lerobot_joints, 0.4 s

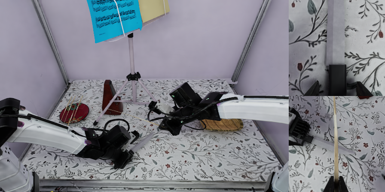R joints 51 94 66 -25 -10 -11, 249 -48 135, 25 57 -78, 91 -42 -1, 4. L joints -62 95 41 -8 -9 -16, 186 101 17, 36 -35 -86, -70 -71 -1, 51. Camera -177 8 663, 76 2 -65, 2 -100 -2
{"right_j1.pos": 50.7, "right_j2.pos": 93.9, "right_j3.pos": 66.2, "right_j4.pos": -24.6, "right_j5.pos": -10.0, "right_j6.pos": -11.4, "right_grip.pos": 5, "left_j1.pos": -62.2, "left_j2.pos": 94.5, "left_j3.pos": 41.2, "left_j4.pos": -8.2, "left_j5.pos": -8.7, "left_j6.pos": -15.7, "left_grip.pos": 56}

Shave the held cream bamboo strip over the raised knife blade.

{"right_j1.pos": 50.7, "right_j2.pos": 93.9, "right_j3.pos": 66.2, "right_j4.pos": -24.6, "right_j5.pos": -10.0, "right_j6.pos": -11.4, "right_grip.pos": 0, "left_j1.pos": -62.2, "left_j2.pos": 94.5, "left_j3.pos": 41.0, "left_j4.pos": -8.0, "left_j5.pos": -8.8, "left_j6.pos": -15.7, "left_grip.pos": 0}
